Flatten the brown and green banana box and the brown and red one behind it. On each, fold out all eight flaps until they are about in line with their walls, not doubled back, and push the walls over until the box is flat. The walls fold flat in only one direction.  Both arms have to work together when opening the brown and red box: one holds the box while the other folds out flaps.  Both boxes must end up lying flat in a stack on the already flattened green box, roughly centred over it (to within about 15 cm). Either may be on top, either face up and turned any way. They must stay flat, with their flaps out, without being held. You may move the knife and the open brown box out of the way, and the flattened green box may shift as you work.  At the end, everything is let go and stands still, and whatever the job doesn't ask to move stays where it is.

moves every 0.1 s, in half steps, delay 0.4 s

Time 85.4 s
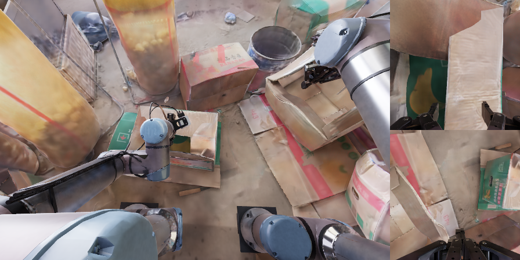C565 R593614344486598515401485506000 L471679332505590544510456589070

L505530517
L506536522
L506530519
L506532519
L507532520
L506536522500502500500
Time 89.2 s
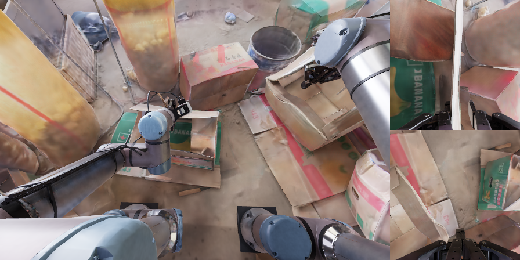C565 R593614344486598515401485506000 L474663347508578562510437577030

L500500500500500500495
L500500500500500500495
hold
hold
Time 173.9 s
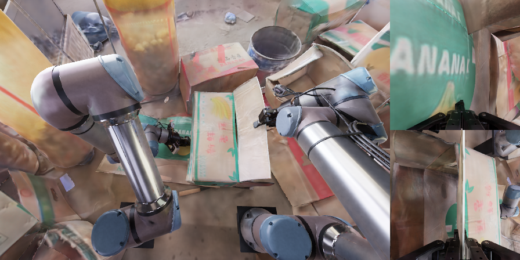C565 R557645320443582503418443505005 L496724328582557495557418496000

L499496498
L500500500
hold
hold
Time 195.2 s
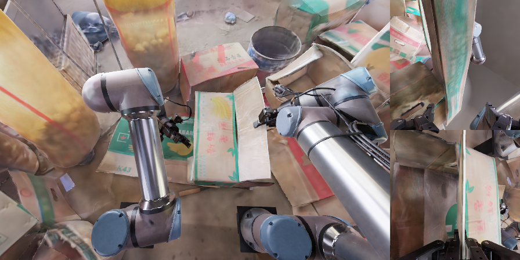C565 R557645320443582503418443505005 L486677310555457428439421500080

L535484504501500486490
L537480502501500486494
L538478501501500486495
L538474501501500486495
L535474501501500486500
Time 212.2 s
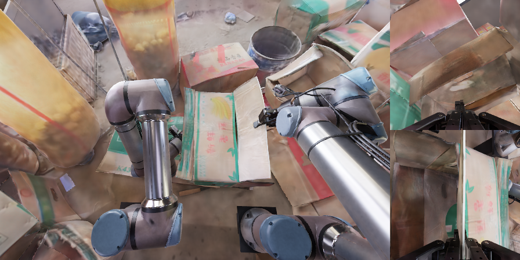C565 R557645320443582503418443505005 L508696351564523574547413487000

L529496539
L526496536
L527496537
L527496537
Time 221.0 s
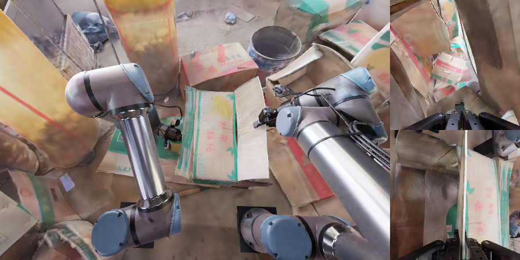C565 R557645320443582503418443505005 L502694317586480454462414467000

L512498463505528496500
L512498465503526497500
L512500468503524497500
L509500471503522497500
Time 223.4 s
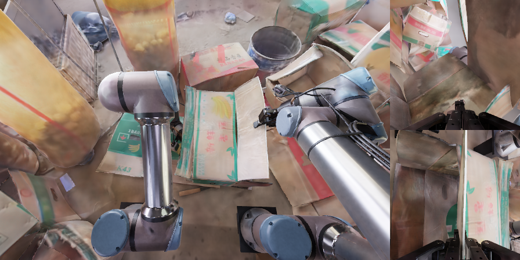C565 R557645320443582503418443505005 L507694301558480421446418481000

L503500495
hold
hold
hold
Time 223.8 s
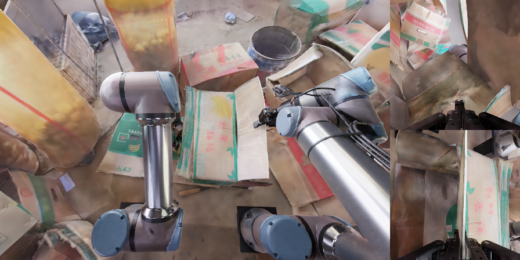C565 R557645320443582503418443505005 L507694300556480420445418482000

hold
hold
hold
L503490495
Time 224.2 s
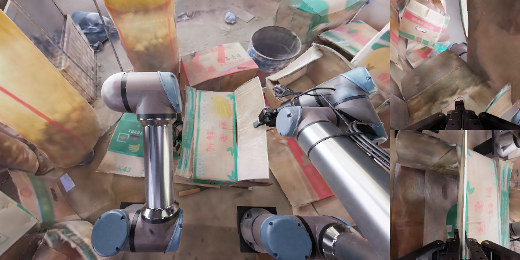C565 R557645320443582503418443505005 L507694300555480419445419483000

L507482486502502499500
L511474479503504497500
L511474479
L514482474
L517488471
L521496466
L522500462
L519500467
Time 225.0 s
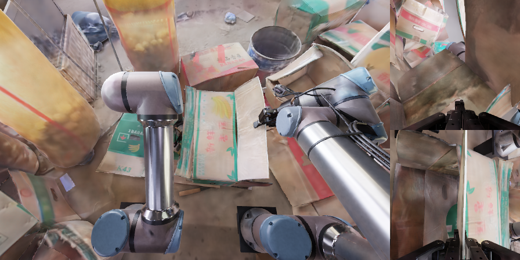C565 R557645320443582503418443505005 L509692297554480418444419483000

L521500466
L521502466
L524502463
L524502460
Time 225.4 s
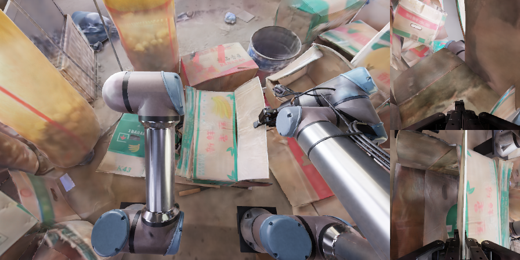C565 R557645320443582503418443505005 L511691293553480418443419483000

L519502467
L503502470
L488502474
L475502474
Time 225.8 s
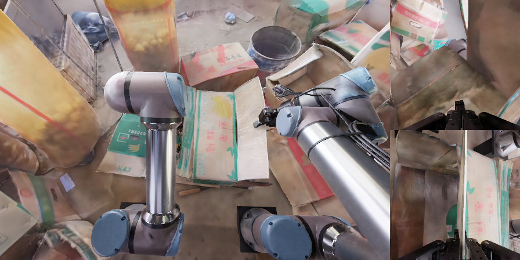C565 R557645320443582503418443505005 L513692289553480418443419483000

L473502478
L467500486
L462500493
L456500499
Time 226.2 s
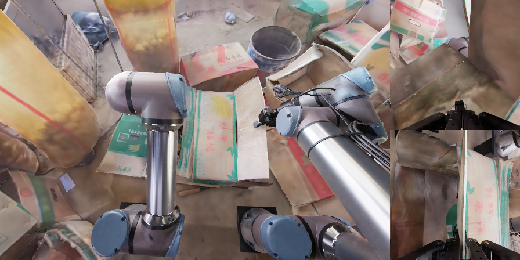C565 R557645320443582503418443505005 L514692285553480418443419483000

L453500501
L452500502
L450500504
L460500503
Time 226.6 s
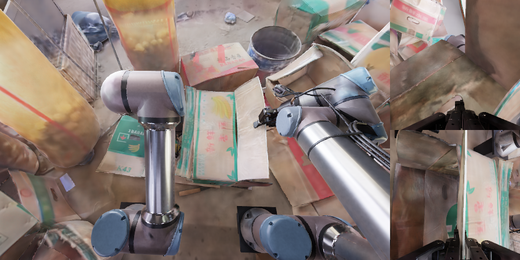C565 R557645320443582503418443505005 L510692283553480418443419483000

L460500497
L462502493
L460502487
L457502484
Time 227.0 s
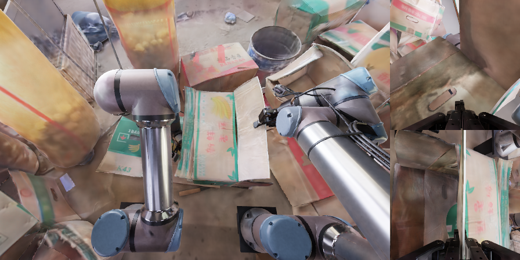C565 R557645320443582503418443505005 L504692284553480418443419483000

L456502483
L453502483
L464502486
L464502483
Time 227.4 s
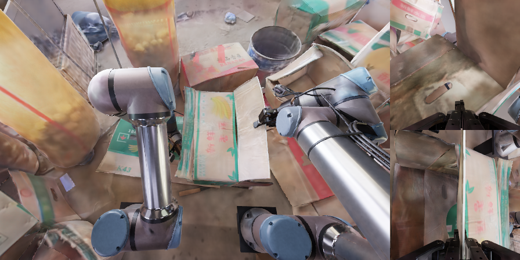C565 R557645320443582503418443505005 L500693283553480418443419483000

L464502481
L463502476
L462502475
L461502473
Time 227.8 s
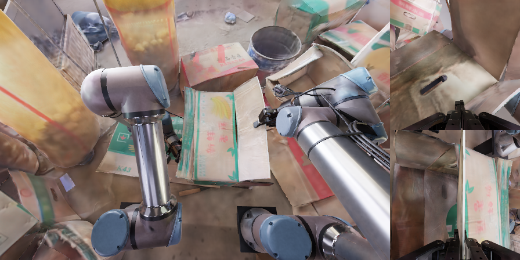C565 R557645320443582503418443505005 L495693281553480418443419483000

L459504472
L467502478
L469500492501498502540
L468496506501496502540
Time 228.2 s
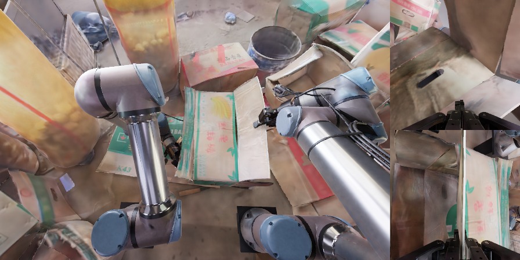C565 R557645320443582503418443505005 L490693278553480418443420483000

L466494519500496503540
L464492526500494503540
L463492530500494503540
L464492532500494503525
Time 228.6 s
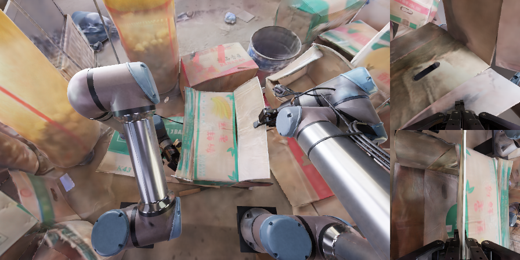C565 R557645320443582503418443505005 L486694276553480418443419483000

L469488535498488507515
L473482537496482511514
L479478540495476515500
L485480532496478514500
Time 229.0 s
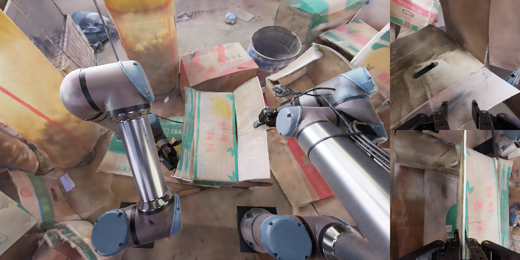C565 R557645320443582503418443505005 L482693279555481419444419481041

L488478532495474515500
L489476533495474515500
L489476536495472515500
L491478532495474515500
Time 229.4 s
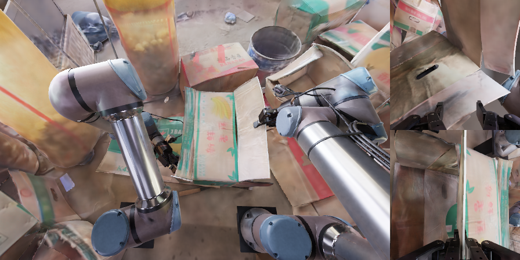C565 R557645320443582503418443505005 L479691283562482424449416479055

L491476535495474515500
L492474536495472515500
L492472539495472515500
L493476535493474514500
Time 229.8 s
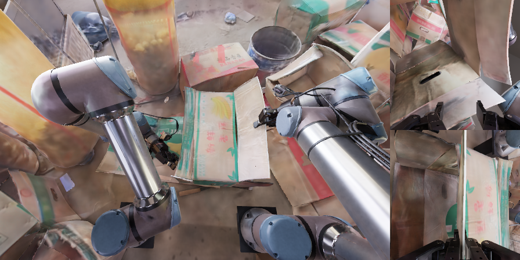C565 R557645320443582503418443505005 L478688287571484431457413476055

L493474535493474514500
L493474535492476512500
L493472538492476512500
L493470538492476512500
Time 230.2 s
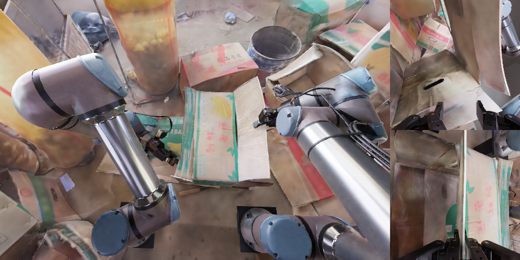C565 R557645320443582503418443505005 L477685291579487440465410474055

L493472535494478511500
L493470535492480509500
L496470535494482508500
L496468538491482508500
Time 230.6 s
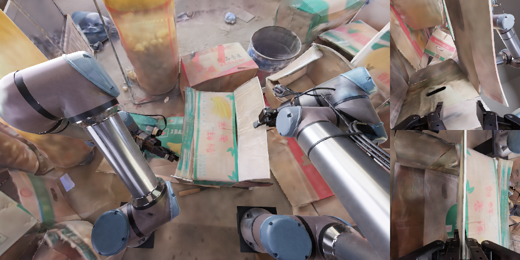C565 R557645320443582503418443505005 L476682295585490448472408473055

L496466538491482508500
L496466538491480508500
L498468537491482508500
L498468537491482508500
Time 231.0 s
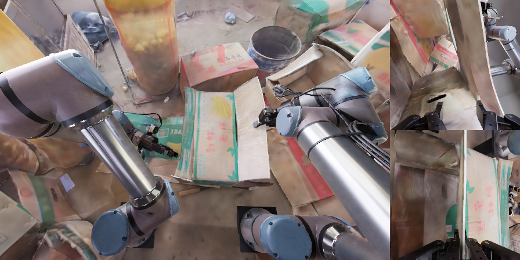C565 R557645320443582503418443505005 L476679299589491455478406474055

L499468538491482508500
L499468538491482508500
L500468540491480508500
L500468540490480506500
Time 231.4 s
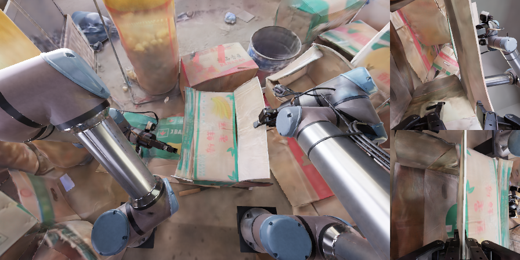C565 R557645320443582503418443505005 L475675304592493463483404476055

L499472535491482505500
L499472535492482509500
L500474537492484512500
L502472538490482516500
